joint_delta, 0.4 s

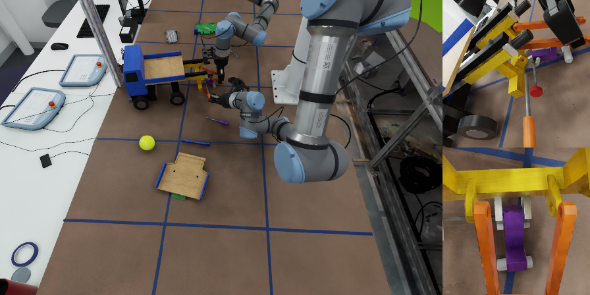R joints 25 -41 83 -93 101 63, 430 -20 46, 9 -10 -99, 14 -98 11, 61. L joints -21 -102 -90 -169 -71 19, 458 192 83, 63 -54 -55, -73 -19 -65, 13. Camera 379 1118 998, 2 -57 -82, -100 -3 0

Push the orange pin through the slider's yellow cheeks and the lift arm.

R500500500500500500460 L495463537478506545488
